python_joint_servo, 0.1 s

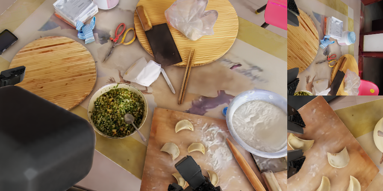R joints 42 -45 3 -139 -1 50 29, 211 -222 50, 28 37 -88, 80 -60 1, 33. L joints 18 11 28 -154 -14 72 -56, 377 335 278, 79 -22 -57, -28 -96 -2, 82. Camera 52 -149 995, 40 11 -91, 28 -96 0
right.servo_j([0.727, -0.791, 0.059, -2.424, -0.019, 0.864, 0.504])
right.gripper.move(0.033)
left.servo_j([0.310, 0.185, 0.493, -2.681, -0.247, 1.258, -0.985])
left.gripper.move(0.082)

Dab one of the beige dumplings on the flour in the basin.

right.servo_j([0.714, -0.788, 0.073, -2.404, -0.017, 0.854, 0.502])
right.gripper.move(0.028)
